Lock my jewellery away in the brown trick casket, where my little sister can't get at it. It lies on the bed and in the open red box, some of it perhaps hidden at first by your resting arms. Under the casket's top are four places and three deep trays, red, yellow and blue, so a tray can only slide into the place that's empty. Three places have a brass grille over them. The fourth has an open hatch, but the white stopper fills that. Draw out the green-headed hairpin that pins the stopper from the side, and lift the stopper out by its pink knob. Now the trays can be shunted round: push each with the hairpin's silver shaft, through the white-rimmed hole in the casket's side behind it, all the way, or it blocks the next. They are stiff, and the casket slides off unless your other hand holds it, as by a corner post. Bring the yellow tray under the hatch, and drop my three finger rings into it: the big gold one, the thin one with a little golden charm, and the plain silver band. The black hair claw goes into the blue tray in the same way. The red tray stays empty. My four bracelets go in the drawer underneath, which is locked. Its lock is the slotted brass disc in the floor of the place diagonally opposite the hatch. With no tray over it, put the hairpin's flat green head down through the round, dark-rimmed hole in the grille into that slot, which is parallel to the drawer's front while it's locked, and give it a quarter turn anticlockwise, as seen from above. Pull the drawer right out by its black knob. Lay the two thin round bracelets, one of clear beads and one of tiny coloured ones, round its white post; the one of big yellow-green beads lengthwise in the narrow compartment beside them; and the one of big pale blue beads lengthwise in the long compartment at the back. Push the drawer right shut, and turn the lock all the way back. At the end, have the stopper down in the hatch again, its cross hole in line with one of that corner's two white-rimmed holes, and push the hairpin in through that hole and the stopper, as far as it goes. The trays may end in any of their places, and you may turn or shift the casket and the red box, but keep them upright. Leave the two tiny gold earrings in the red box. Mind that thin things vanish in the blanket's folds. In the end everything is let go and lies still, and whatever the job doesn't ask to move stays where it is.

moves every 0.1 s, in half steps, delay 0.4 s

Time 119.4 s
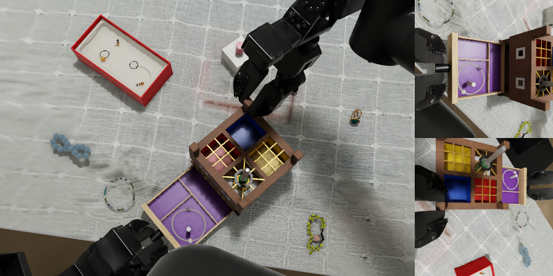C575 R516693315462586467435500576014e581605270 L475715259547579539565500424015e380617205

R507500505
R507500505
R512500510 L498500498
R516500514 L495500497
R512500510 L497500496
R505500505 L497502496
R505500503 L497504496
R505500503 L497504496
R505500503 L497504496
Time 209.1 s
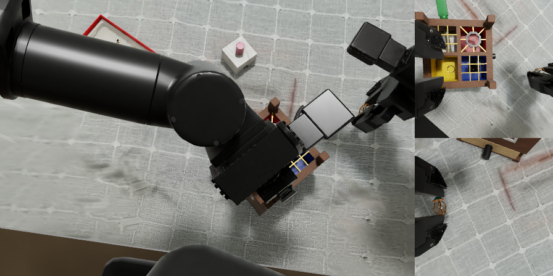C575 R573709318485598510554500584030e611598253 L523686285521597513560498420029e433598290

L397494588499502506500
L397494590499502506500e462464488
L397496588499502506500e468466489
L393502589501502508500
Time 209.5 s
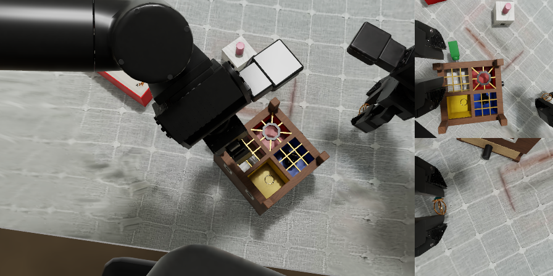C575 R573709318485598510554500584030e611598253 L505683300518598510556498417029e422590288

L395510586499502508500
L396520584499504506500
L396528582499504506500
L397540578499502508500
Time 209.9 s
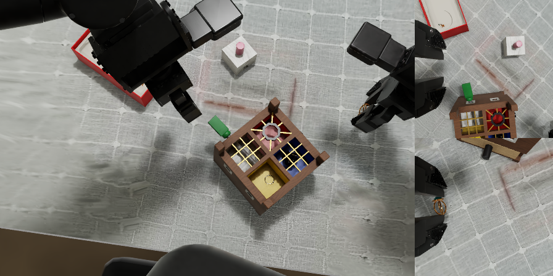C575 R573709318485598510554500584030e611598253 L485683316515599507554498416029e414584286

L399546577497502509500
L403552573497504509500
L401554573498504511500
L437536539499502506500
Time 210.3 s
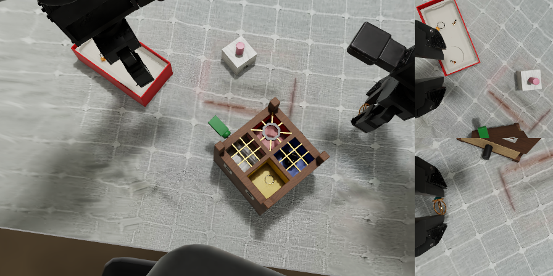C575 R573709318485598510554500584030e611598253 L465687333512599505551498414029e412584284

L474514512
hold
hold
hold
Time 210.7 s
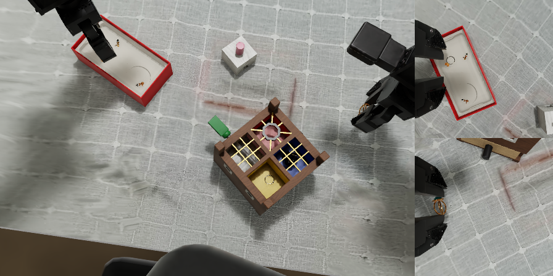C575 R573709318485598510554500584030e611598253 L448697347508600503549499413029e415586286

R477460484500506502500 L498508498499486504494
R454422467502510502500 L497516496497472505494
R438400468505510503500 L503518493495466505490
R438400468505510503500 L501518496495466505493
R435412460505512503500 L503520495494466503495
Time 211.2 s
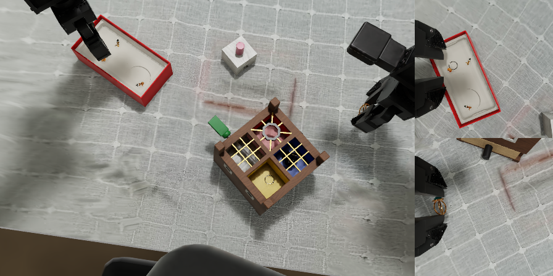C575 R572708317486599509555500583030e611598253 L446698348506600503550500414028e416587286

R426424455505512503500 L501522496497466505500
R416458443503512504500e495500507 L501536494497474505500
R409484438503514504500e491504510 L503550495496484501500
R412508433502516502500 L499546496498492500500
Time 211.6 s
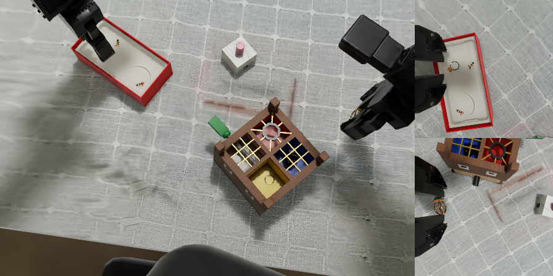C575 R561690309485598512563500578030e614594250 L446701347502600501569500428020e422592288

R410518432502516502500 L497532496
R413532427501516504500 L498514498
R415538429501516504500 L498506500
R449554450500510502500
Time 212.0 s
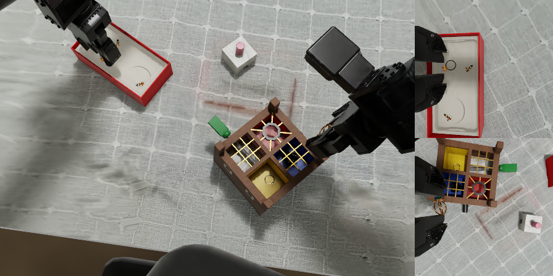C575 R544682298484597517572500570030e613595251 L446708346500600500580500439019e428597289

R475564470
R498542488e494512501
R498516490e497498505
hold
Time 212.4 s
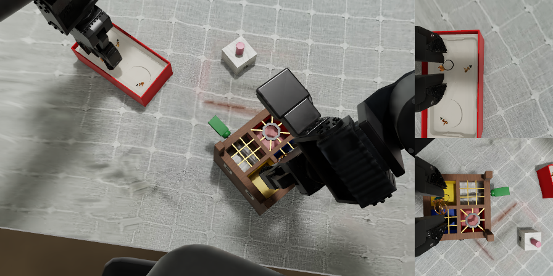C575 R527688287485596522580499561030e610602253 L446711346500600500580500440019e429600289

hold
hold
hold
hold
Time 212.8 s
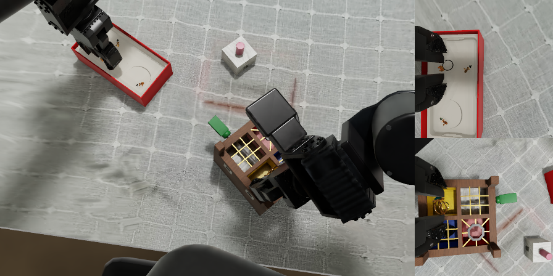C575 R526694285484596521580500560030e608605253 L446711346500600500580500440019e429600289

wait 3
R500500500500500500514 L500500500500500500494
R500500500500500500513 L500500500500500500494
R500500500500500500510 L500500500500500500490
L502500498500500500492
R502466502500496500500 L502500498500500500492
R507432503500490500500 L502500500500500500495
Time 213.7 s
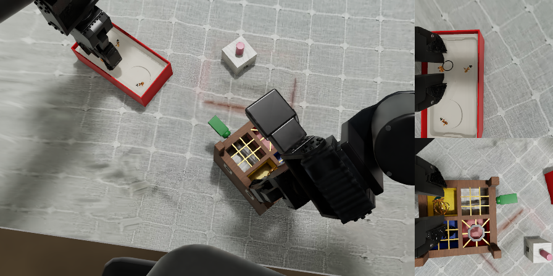C575 R526694285484597521580500560035e608605253 L446711346500600500580500440016e429600289

R507440527505472503500 L502500500500500500495
R507466543507456507500 L502500498500500500504
R512486547507450507500
R510490549507450507500
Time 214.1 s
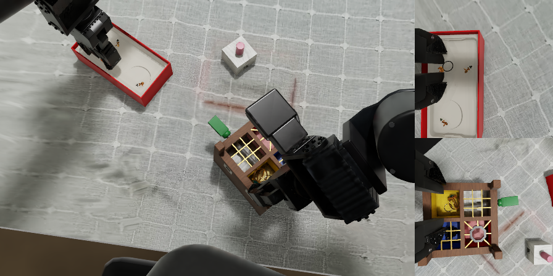C575 R526691283484597519578501562041e609603253 L446711346500600500580500440014e429600289

R509492545503450508500e505470503
R507492541503448508500e509462503
R510496539503446506500
R512500535501446506500
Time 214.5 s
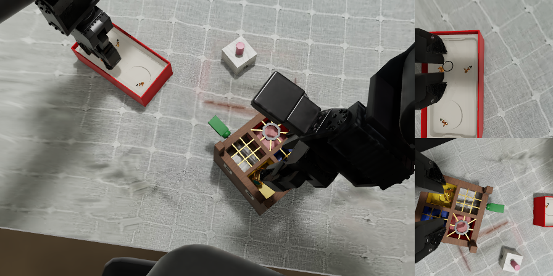C575 R527685291473595517554501584041e610597254 L446711346499600500580501440014e429600289

R514500538499448506500
R517502542499450506500
R515502544499450506500
R515502544497450507500
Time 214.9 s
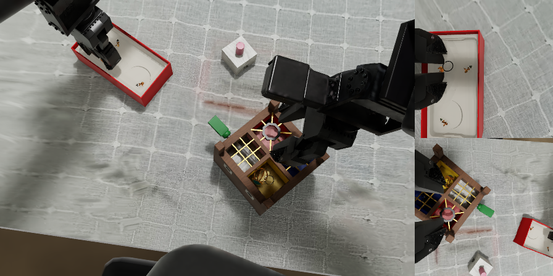C575 R527683300463593507518500598041e611591255 L446711346499600500580501440014e429600289

R516502548497450509500
R516504550497450509500
R518506548497450507500
R516504550497452507500
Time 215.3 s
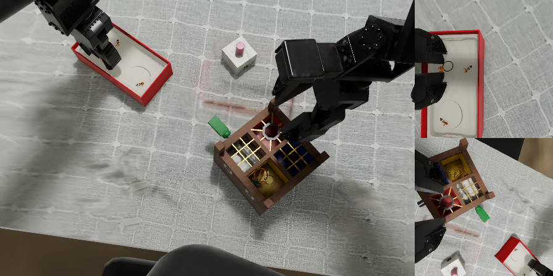C575 R528682307458590490478501598041e608589258 L446711346499600500580501440014e429600289

R512504537499474504500
R509506519
R509504503
hold
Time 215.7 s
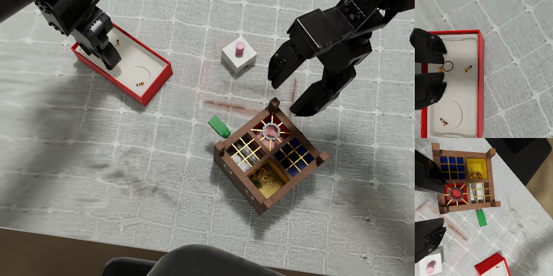C575 R530682315460587471442501581041e597593265 L446711346499600500580501440014e429600289

hold
hold
hold
hold
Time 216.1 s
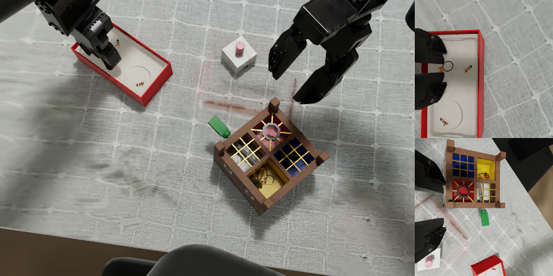C575 R531682319461587468437500577041e590597268 L446711346499600500580501440014e429600289

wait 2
R493518495 L506498499
R486536488 L510498496
R481544483 L515498493
R483542483 L517498495
R486534486 L517498495
R488530488 L515498495
R495518495 L510498498
R500508498
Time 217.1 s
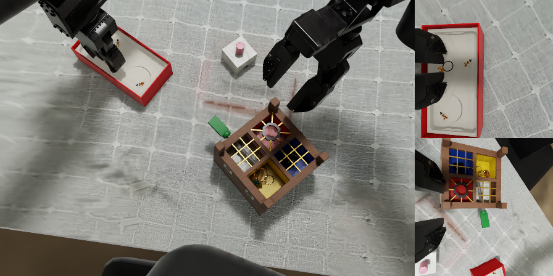C575 R529688317461587469437500577041e589600268 L448711345500600499580500440014e429600289

L495500505
L495500505
L495500507
L495500505
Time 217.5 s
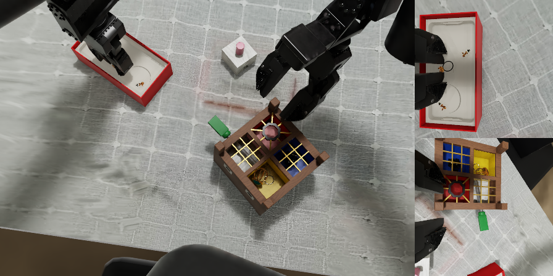C575 R527693315461586468437500577041e588602268 L452711343500600499580500440014e429600289

L495498505
L495498505
L495500505
L495500507
L495500507
L495498505
L495498505
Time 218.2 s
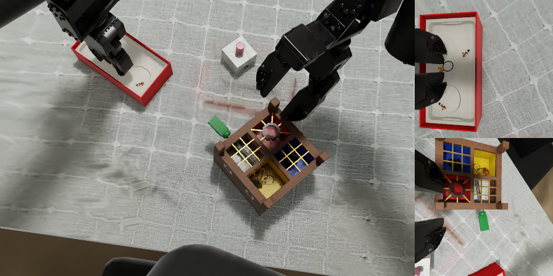C575 R527693315461586468437500577041e588602268 L452711343500600499580500440014e429600289

L495500505
L495500505
L495498507
L495498507
L495500505
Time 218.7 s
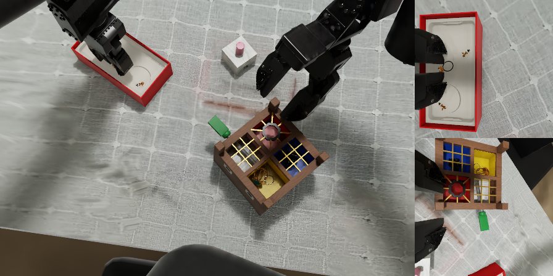C575 R527693315461586468437500577041e588602268 L452711343500600499580500440014e429600289

L495500505
L495498507
L495498507
L495500507
L495500507
L495498505
L495488505
L495476505
L495468509
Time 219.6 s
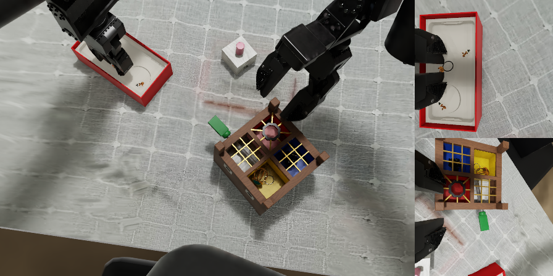C575 R527693315461586468437500577041e588602268 L452711343500600499580499440014e429600289

L496466511
L498468511
L495468509
L495478509
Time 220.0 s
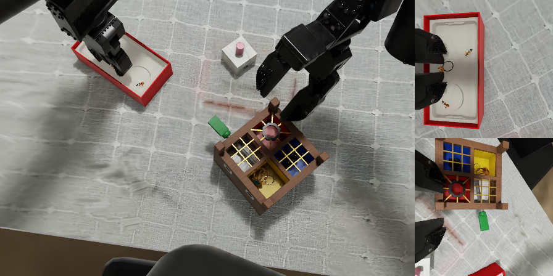C575 R527693315461586468437500577041e588602268 L452709342500600499580499440014e428599289

L495488509
L495496509
L495496509
L495496509
